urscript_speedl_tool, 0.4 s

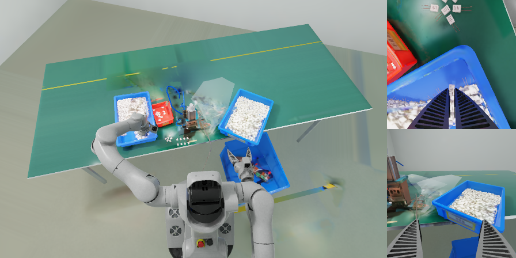R 277 1245 534, -6 38 92, 100 -2 7, 119. L -352 1379 728, -9 97 23, -24 20 -95, 9. Camera 1417, 0 87 48, 100 1 0

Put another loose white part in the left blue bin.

speedl(in_tool([0.000, 0.000, 0.000, 0.00, 0.00, 0.00]), a=5) # right
rq_move(2) # right
speedl(in_tool([0.002, 0.001, 0.002, 0.00, 0.00, 0.00]), a=5) # left
rq_move(209) # left
